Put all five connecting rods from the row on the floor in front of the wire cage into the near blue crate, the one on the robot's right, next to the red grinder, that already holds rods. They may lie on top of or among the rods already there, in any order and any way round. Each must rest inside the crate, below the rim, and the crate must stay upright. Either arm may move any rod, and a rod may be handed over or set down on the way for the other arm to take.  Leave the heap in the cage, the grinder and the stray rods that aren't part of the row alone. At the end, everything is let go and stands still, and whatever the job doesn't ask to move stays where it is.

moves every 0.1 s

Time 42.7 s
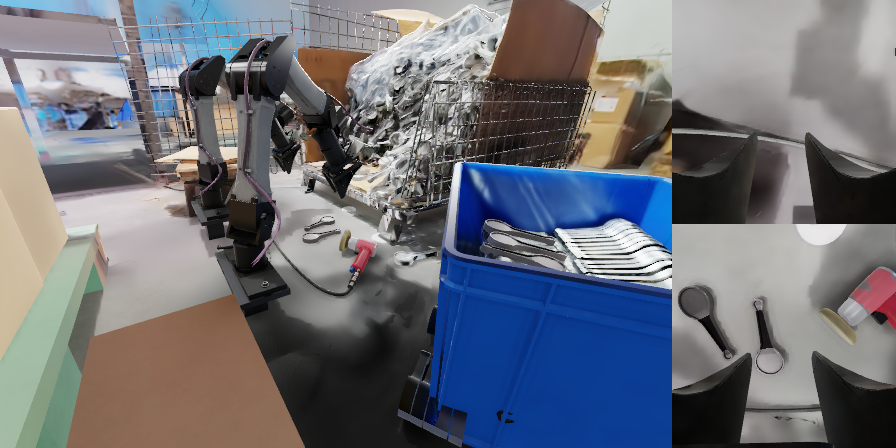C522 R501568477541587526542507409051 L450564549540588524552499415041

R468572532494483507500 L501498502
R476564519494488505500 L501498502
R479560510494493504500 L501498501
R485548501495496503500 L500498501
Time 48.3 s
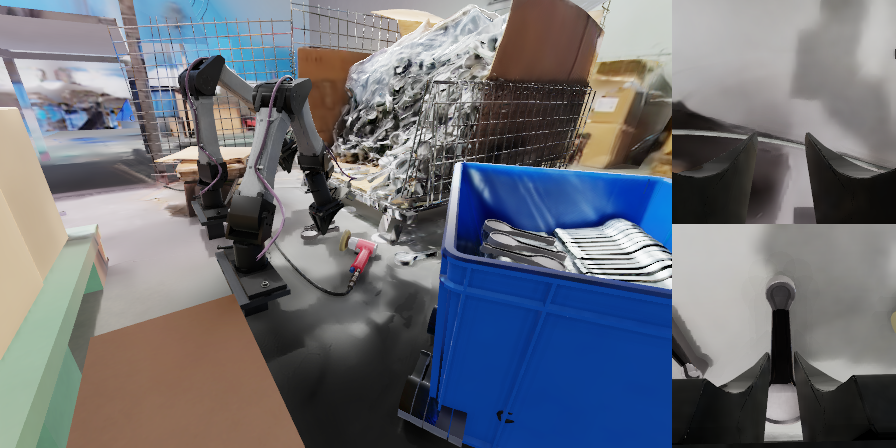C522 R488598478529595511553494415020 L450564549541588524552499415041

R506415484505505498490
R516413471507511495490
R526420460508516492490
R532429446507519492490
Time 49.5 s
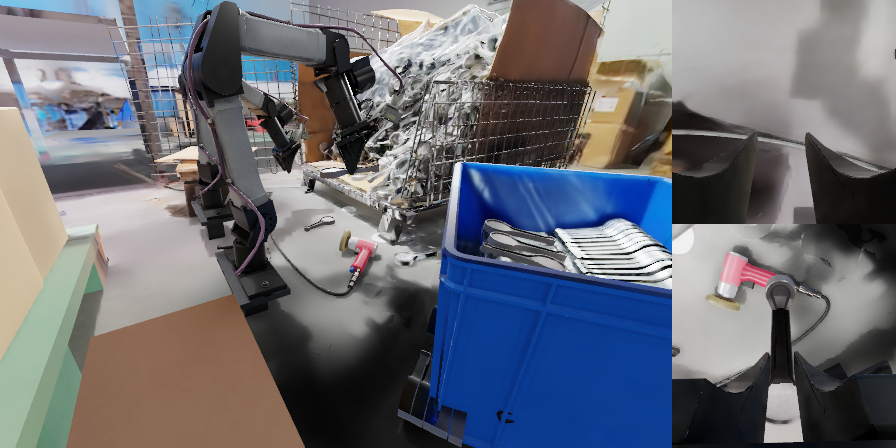C522 R511534424543590496500496400020 L450564549541588524552499415041

R536443435501514491490
R541452435501511491490
R544459436500508491490
R549472438498504493490
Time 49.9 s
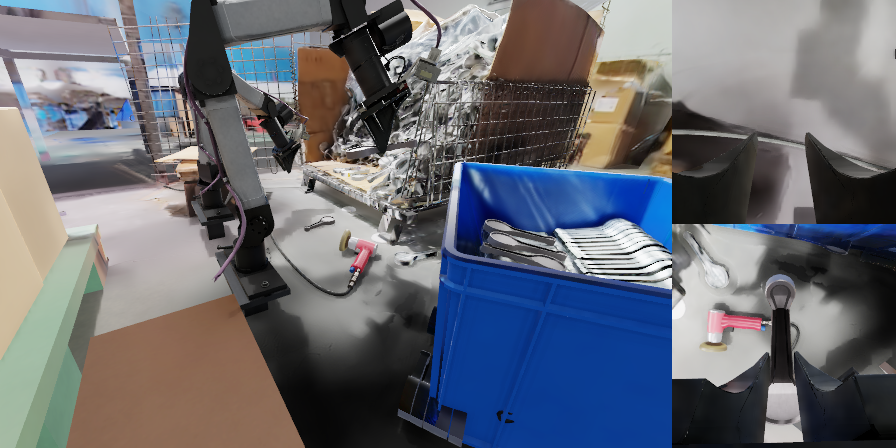C522 R524520404550586488480498402020 L450564549541588524552499415041

R554480440497501494490
R560487442497500494490
R562491444497499493490
R563494445498499493490
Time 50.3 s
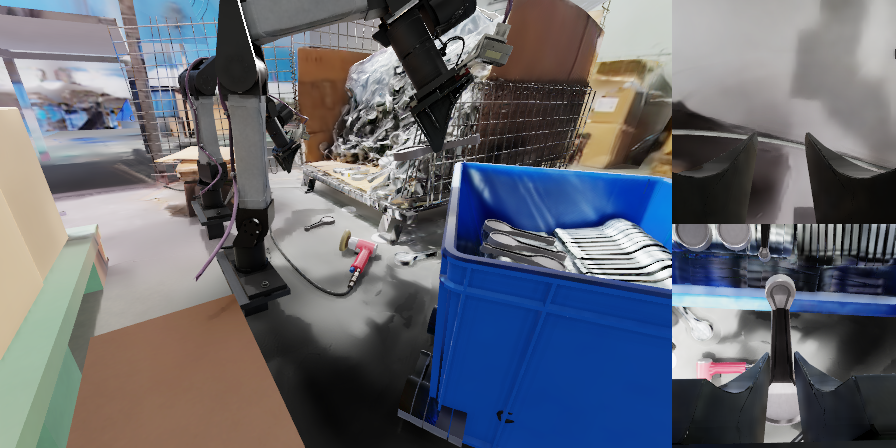C522 R547516380554582480469497405020 L450564549541588524552499415041

R563495446498500493490
R564496445498501492490
R565497446497502491490
R557518453498501494490
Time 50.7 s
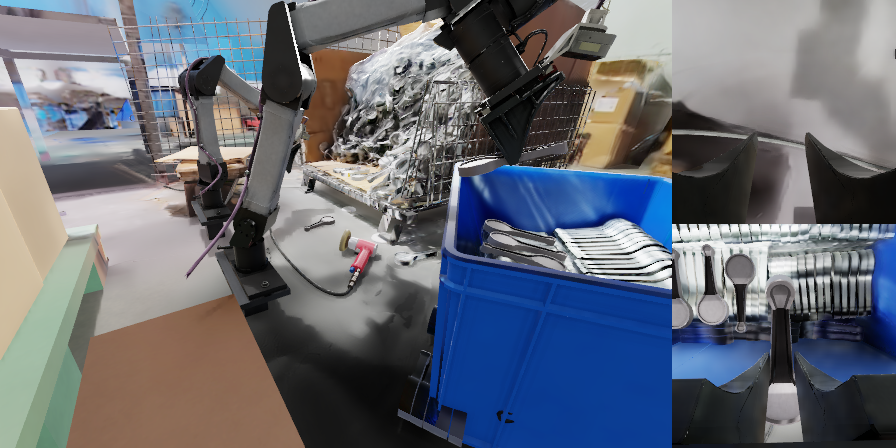C522 R569518361559577474463497407020 L450564549541588524552499415041

R550538460500501496490
R530562476502499502490
R517577489503498505490
R504587498504497508490
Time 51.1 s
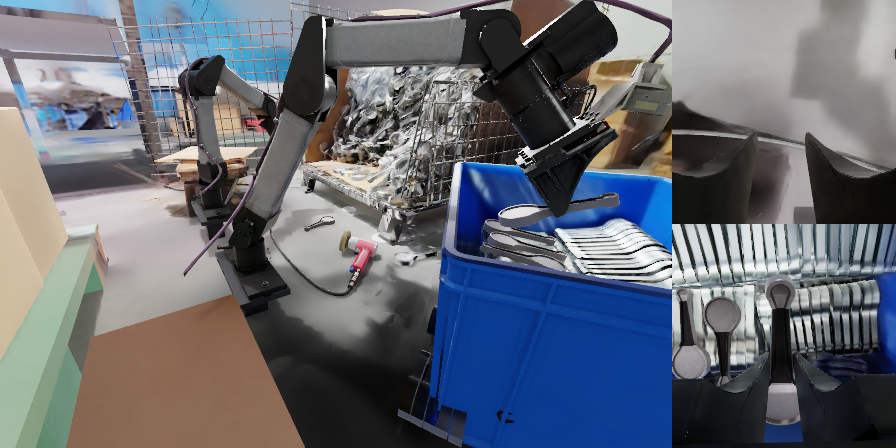C522 R581537352559576473461498408020 L450564549541588524552499415041

R502590500504497509490
R499583500504497509490
R498573499504498508490
R496557499504498508490
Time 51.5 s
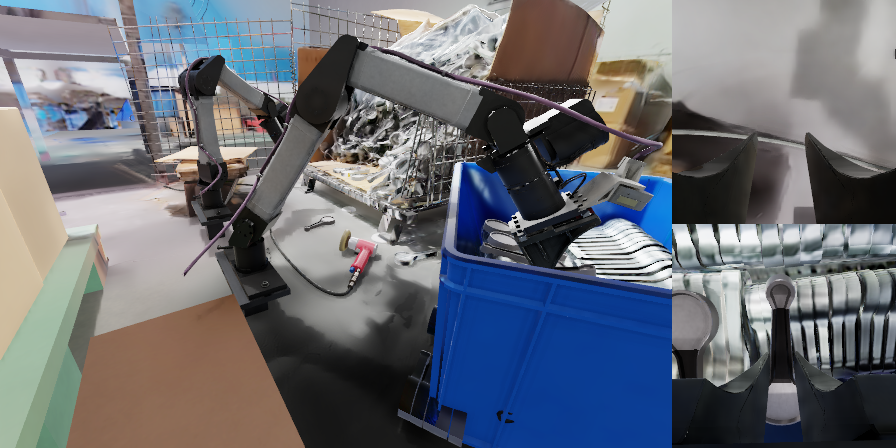C522 R582562352552582476462498408020 L450564549541588524552499415041

R494546500504498507490
R495533500503498505490
R495524500502498504490
R496515500502498503490
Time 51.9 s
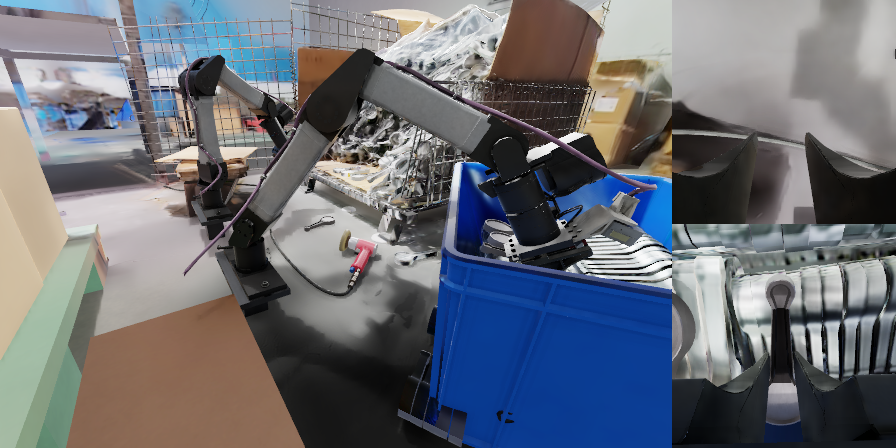C522 R582571352548585478462497408020 L450564549541588524552499415041

R496510499
R497507499
R497505499
R497505499
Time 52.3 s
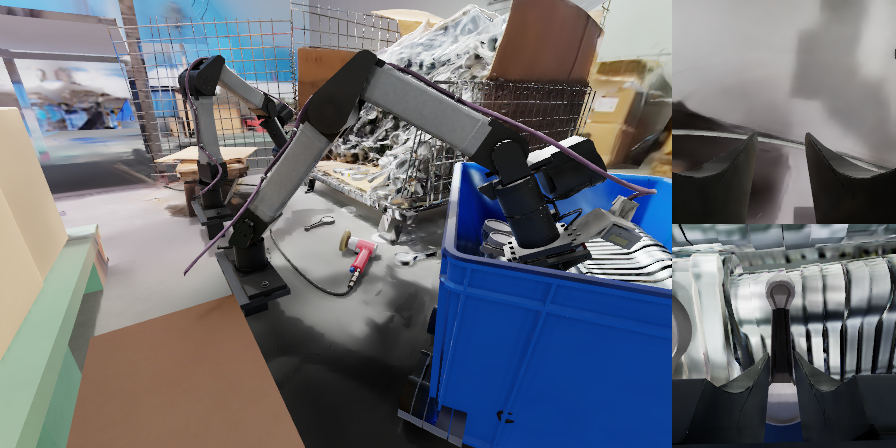C522 R581573353547585478462498408020 L450564549541588524552499415041

R497505499
R497505500
R497505500
R498504501
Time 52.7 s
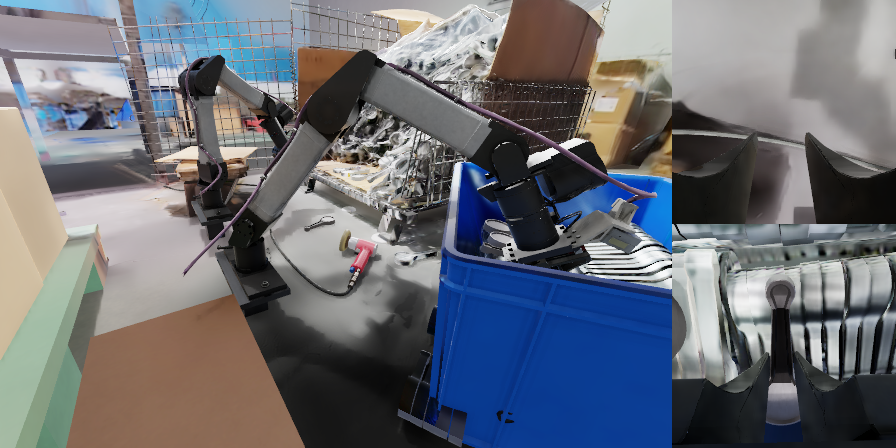C522 R581573352547586480463498407020 L450564549541588524552499415041

R499502501
hold
hold
hold
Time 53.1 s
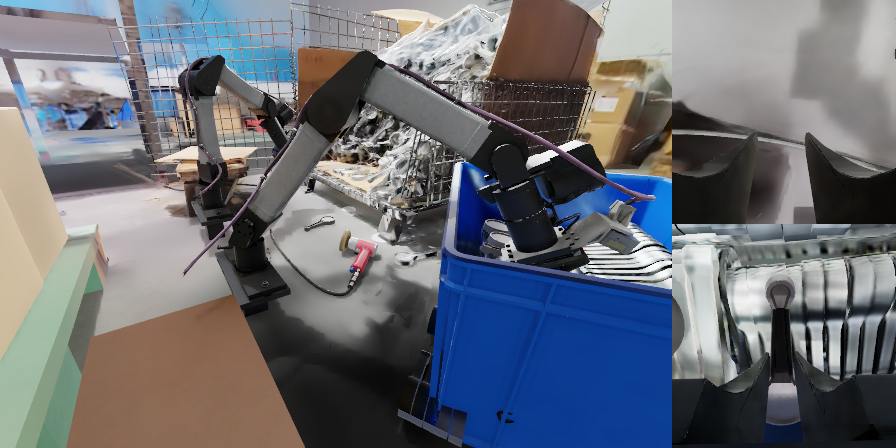C522 R581574352547586480464498407020 L450564549541588524552499415041

hold
R500500500499500500522
R500500500499500500522
R500499500499501500519
hold
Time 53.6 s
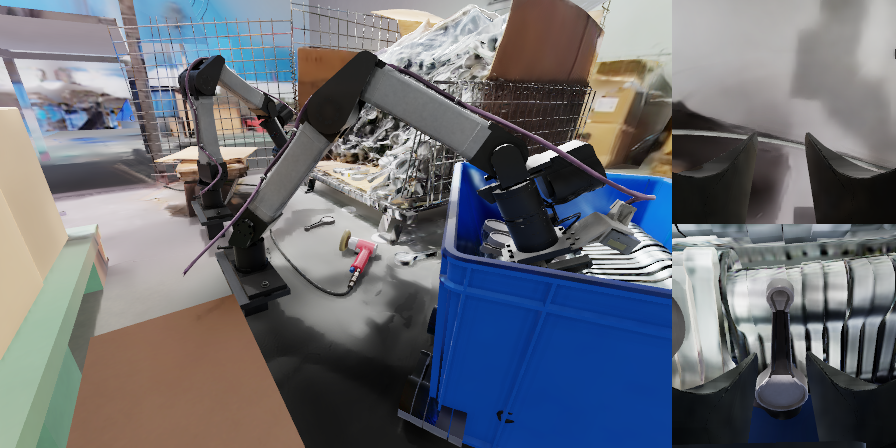C522 R581574352547586480464498407041 L450564549541588524552499415041

hold
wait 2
R501487500499500497500
R503474499499500494500
R502459499498500493500
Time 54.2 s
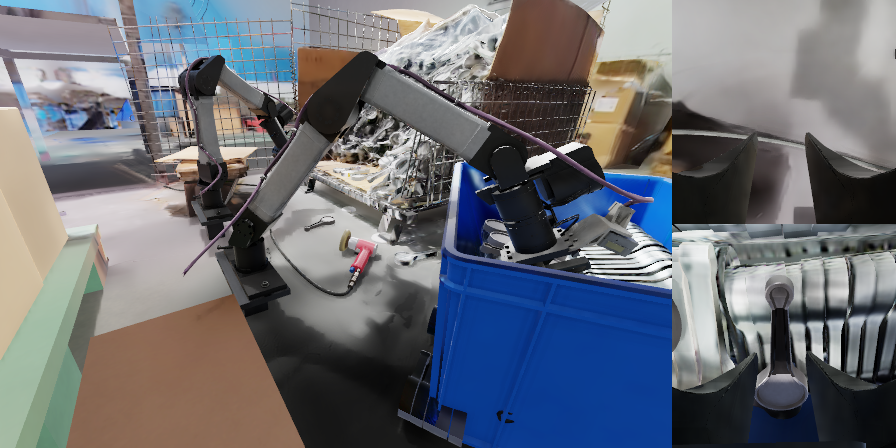C522 R580574352547586480464498407041 L450564549541588525552499415041

R502444500498500492500
R500418501497500491500
R502398501496500489500
R505383501495500486500
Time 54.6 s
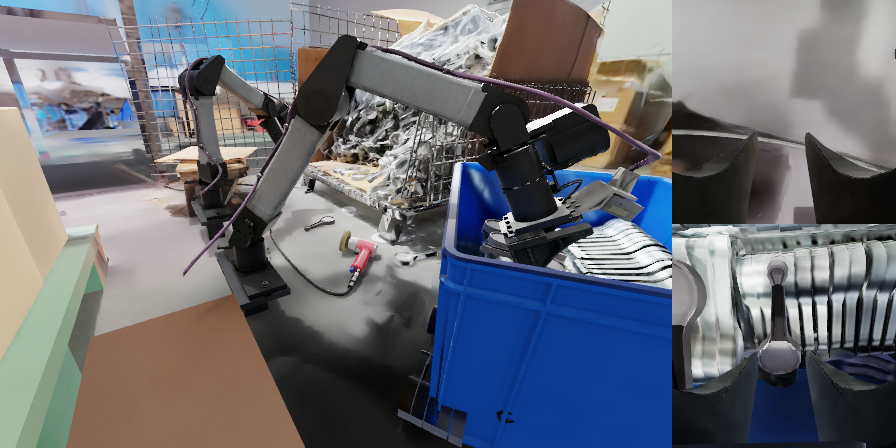C522 R577558353546586480464498407041 L450564549541588525552499415041

R503377501494500485500
R488391516495499487500
R474407531496496489500
R458435550498493494500
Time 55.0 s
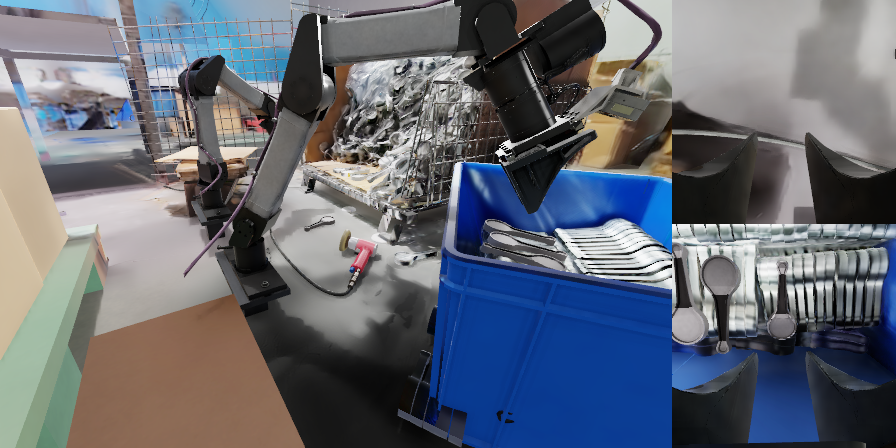C522 R571530359552582478466497406041 L450564549541588525552499415041

R450453559499491495500
R441473563500491499506
R438486563501492502506
R439492562501493503506
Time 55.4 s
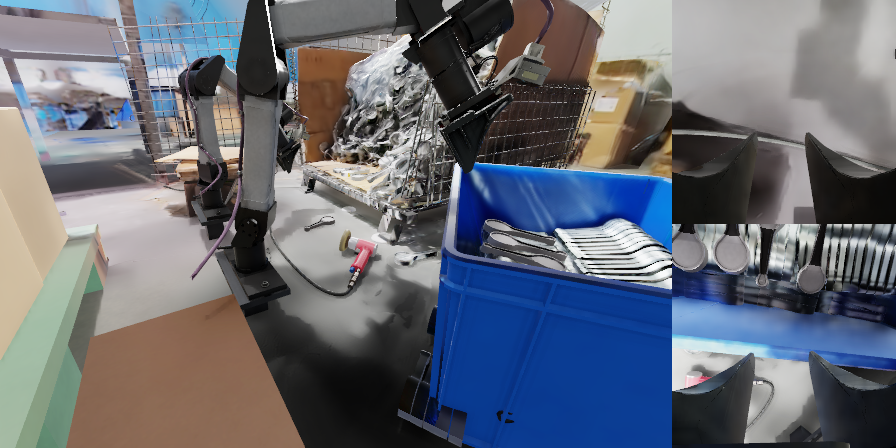C522 R555523377554583485477497403046 L450564549541588525552499415041

R439492561501493502500
R441494562502494501500
R443496562502495501500
R447504563502496502505
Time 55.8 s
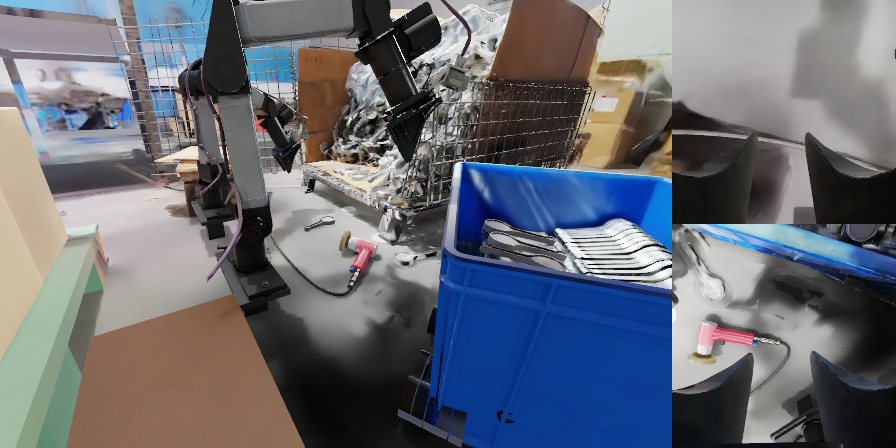C522 R533523403550586493492497400049 L450564549541588525552499415041

R451510563502496502505
R455517563502492501500
R458521563502488500500
R464525564502486499500
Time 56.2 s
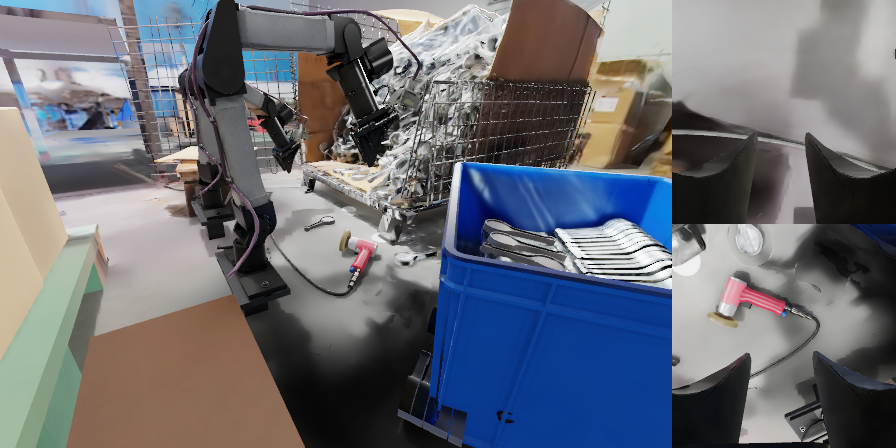C522 R519530423547588500507497400053 L450564549541588525552499415041

R468528566502485499500
R471532565502486500500
R473539566500486501500
R474543565499485502500
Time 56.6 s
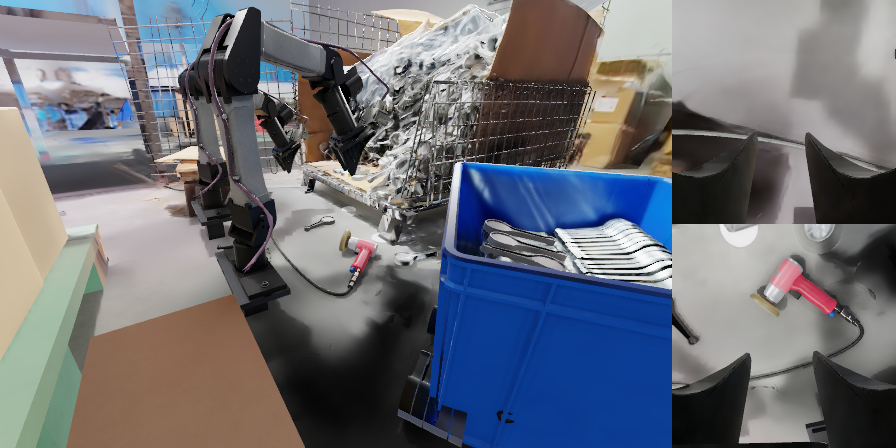C522 R509541447546588513528500404053 L450564549541588525552499415041

R474543565499484502500
R474542565499484502500
R472543565499483503500
R471541568500482503500
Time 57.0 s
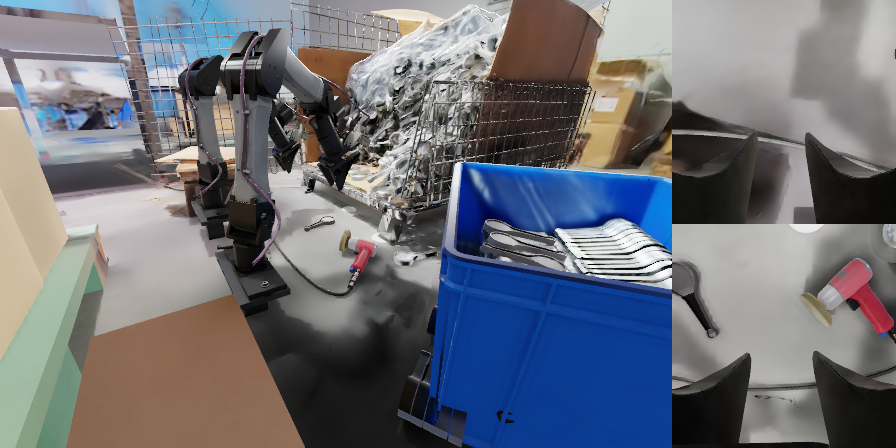C522 R498560472540590520549498413053 L450564549541588525552499415041

R473535573502481503500
R473530578504480502500
R473531578504478502500
R475531568503478502500
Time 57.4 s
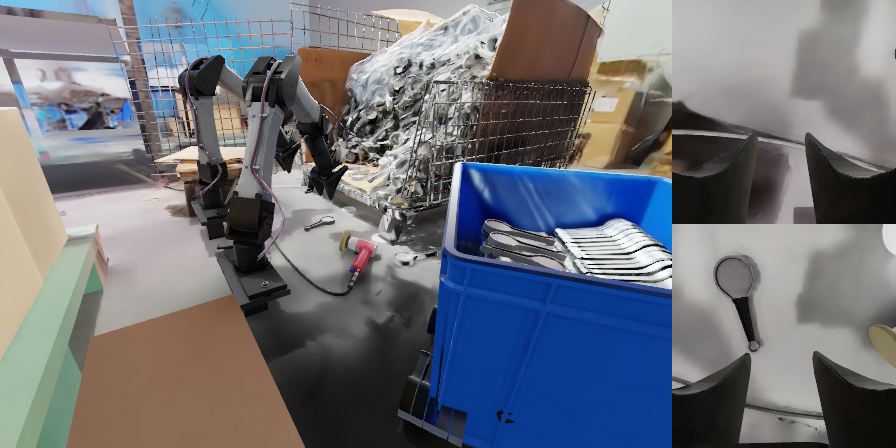C522 R490575495532590528565500424053 L450564549541588525552499415041

R478531559502479503500
R484529545502485502500
R488528536503491501500
R491521523503495501500
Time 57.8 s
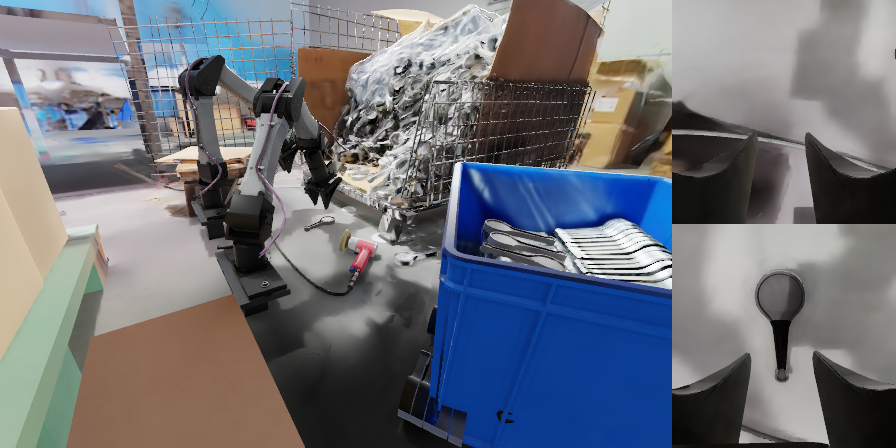C522 R485588507527591532575501434053 L450564549541588525552499415041

R494514517503497500500
R496503513503497500500
R497499510502498500500
R496498508
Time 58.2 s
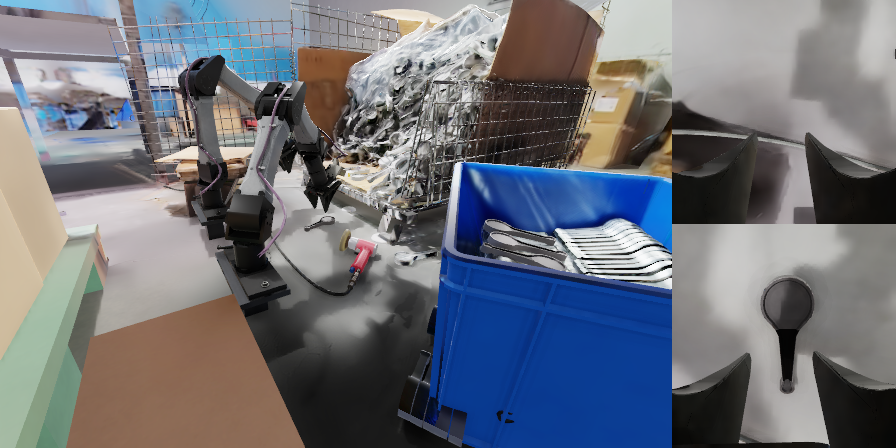C522 R485590508526591533575502434053 L450564549541588525552499415041

R496498509
R496498509
R497498508
R497498507
R499497506
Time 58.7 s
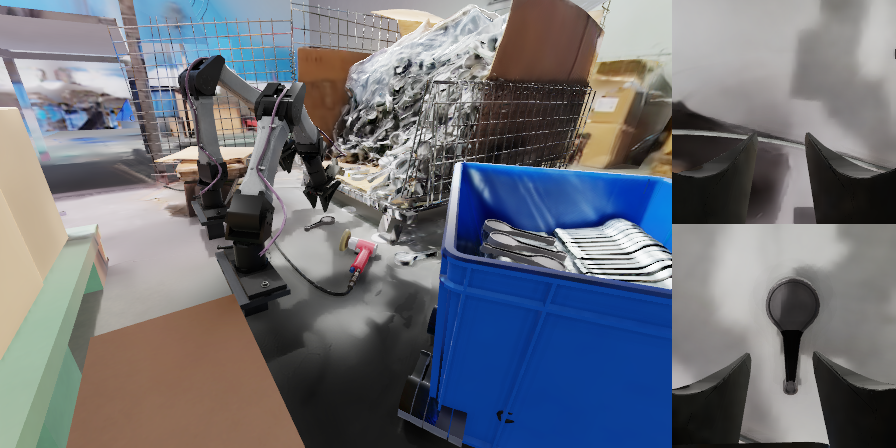C522 R484590510526590534576502435053 L450564549541588525552499415041

R499498504
R500499502
hold
hold
R499512497497500501500
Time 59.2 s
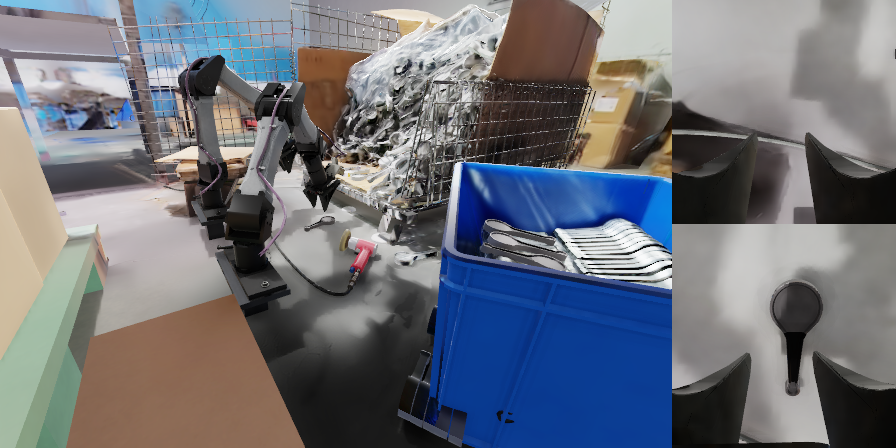C522 R484590510526590535576503435053 L450564549541588525552499415041

R498524493494500501500
R497535488492500502500
R497538484491500502500
R498529486493500502500
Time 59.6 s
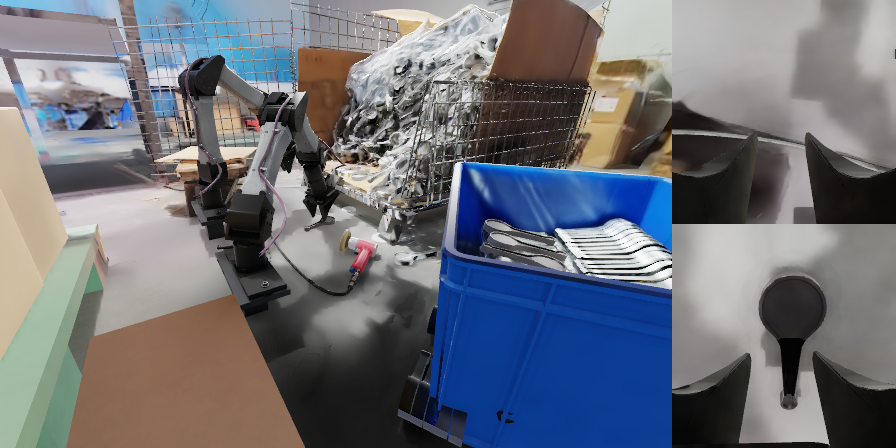C522 R483599508524593528576500435053 L450564549541588525552499415041

R498521489495500501500
R499511492497500501500
R500506494
R500504494
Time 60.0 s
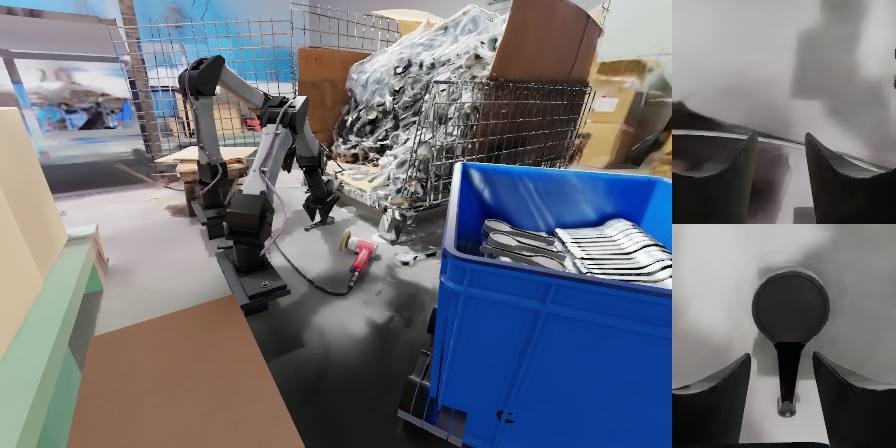C522 R483603507523594525577499436053 L450564549541588525552499415041

R500504494
R500504494
R500504494
R500504494
R500504494
R500504494
R500503496
R501501498
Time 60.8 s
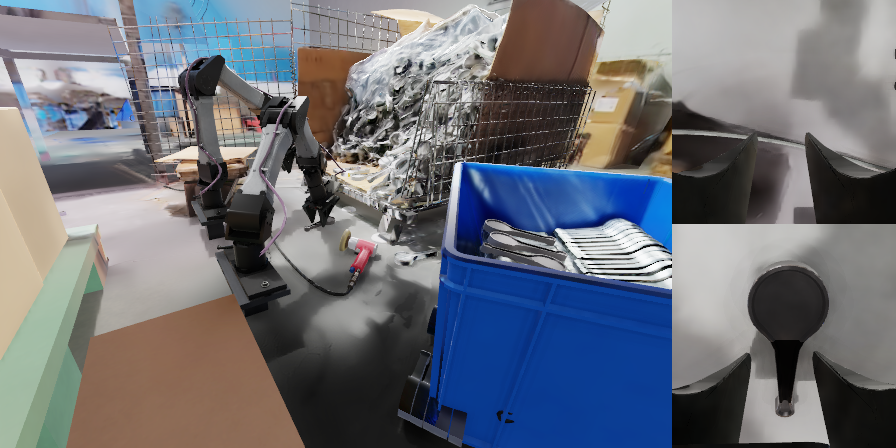C522 R483604505523594524577498436053 L450564549541588525552499415041

hold
hold
R500501499500500500460
R500501499500500500460
R500500499500500500463
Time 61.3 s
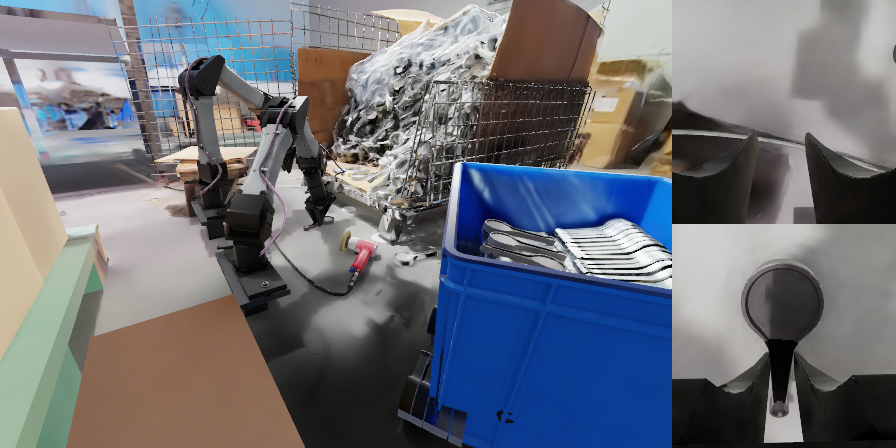C522 R483604505523594524577498436020 L450564549541588525552499415041

R500500500500500500480
R500500500500500500480
R500500500500500500480
R501488505503500499490
R502476510505500499490
R503462507504500499490
R503448506503500499490
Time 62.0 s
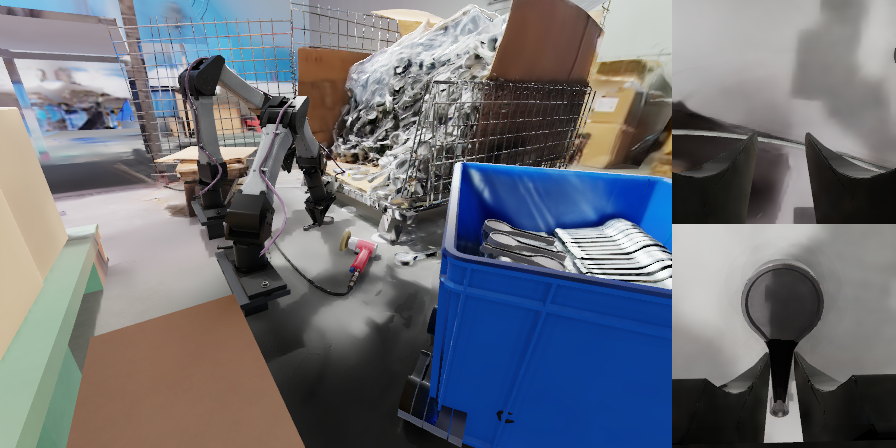C522 R482603503522595521577496436020 L450564549541588525552499415041

R508426495503503498490
R515407492507506497490
R523400478511512494490
R530408460512519492490
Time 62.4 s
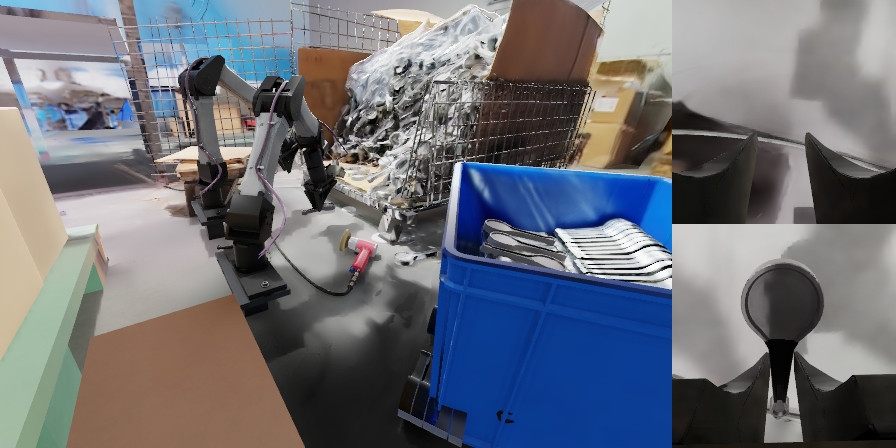C522 R483586496522596518575495434020 L450564549541588525552499415041

R531425440508522492490
R531437432505523493490
R530439432505523493490
R530437433506522492490
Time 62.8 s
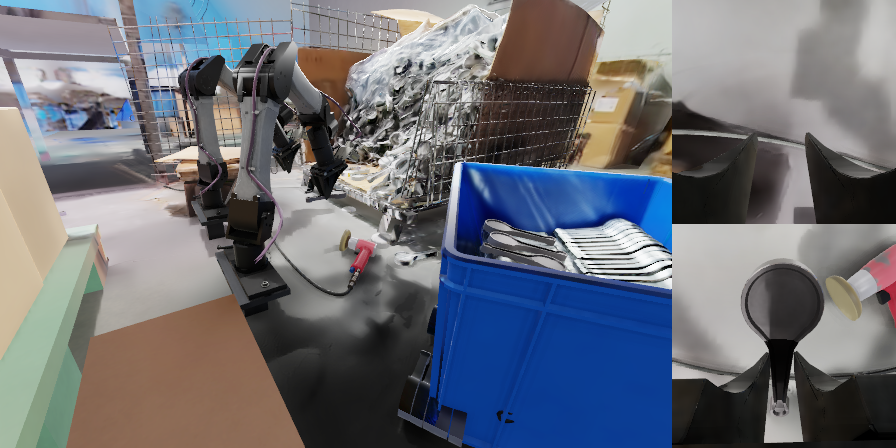C522 R491568474529595515560494420020 L450563549541588525552499415041

R530436433507522491490
R529438432506522491490
R529440430505522491490
R528442430505521491490
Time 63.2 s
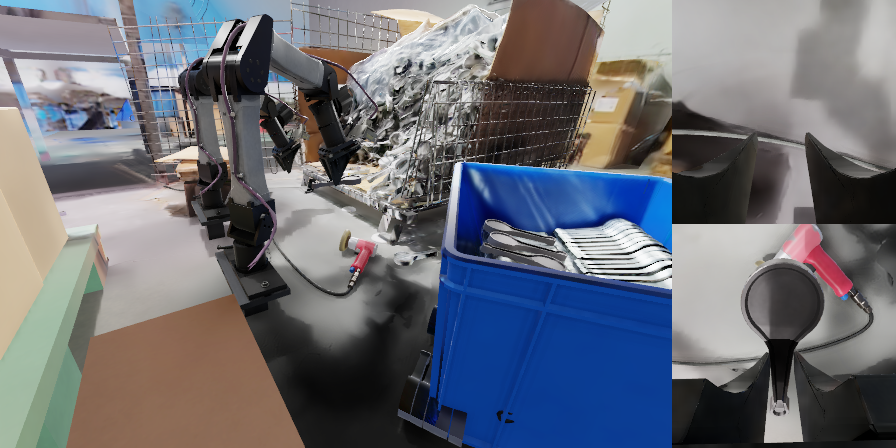C522 R500548448537593509537495407020 L450563549541588525552499415041

R527443429504520490490
R526443428504519490490
R528442428504518490490
R531438430504518489490
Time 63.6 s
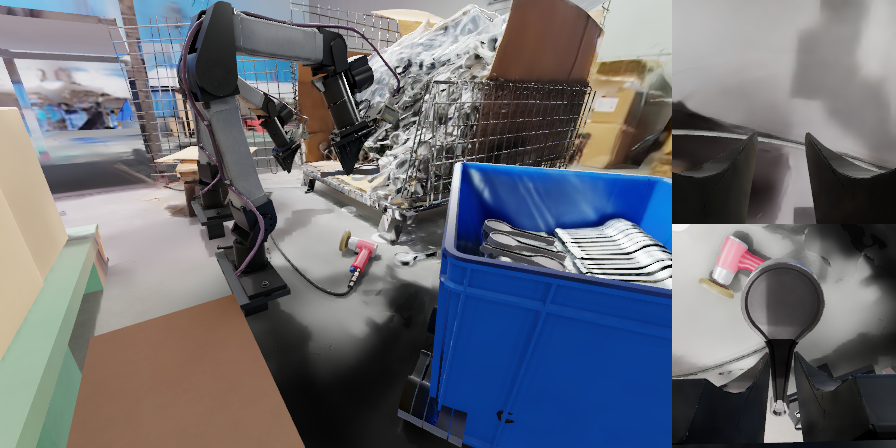C522 R508535423541591500512494401020 L450563549541588525552499415041

R533441431504518488490
R534446431504517488490
R537454429502513489490
R539459429501508490490
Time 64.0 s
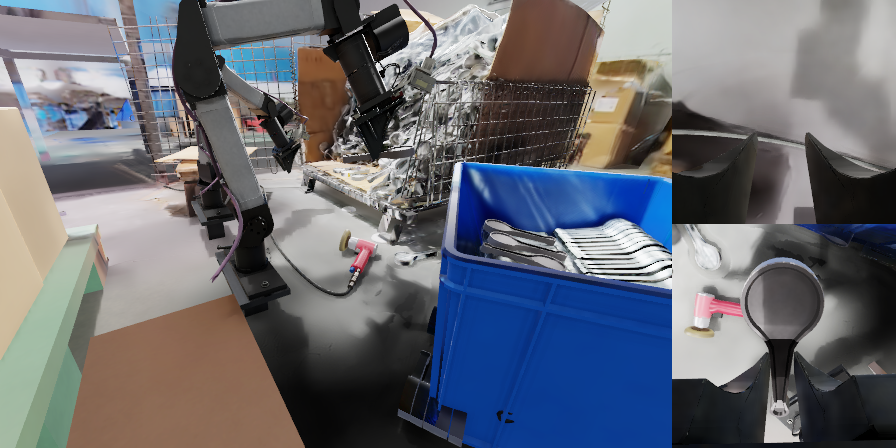C522 R521522398548587491487498401020 L450563549541588525552499415041

R544469432499504492490
R549477435498502492490
R554481437498501491490
R555482437498502490490
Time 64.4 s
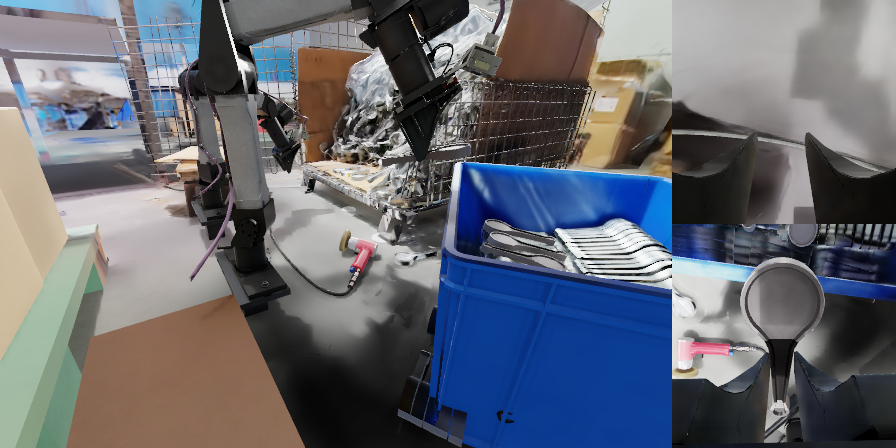C522 R538519375550585485476497403020 L450563549541588525552499415041

R556483437497503489490
R556483437497505489490
R556485437497506489490
R557486437497507489490
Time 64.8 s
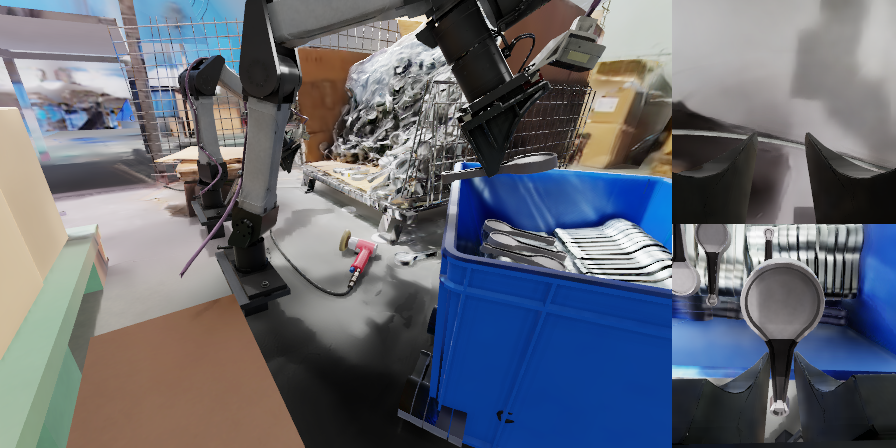C522 R558520353554582479468497405020 L450563549541588525552499415041

R549508446498506492490
R541528456499504496490
R525551474501502501490
R515564487502500504490
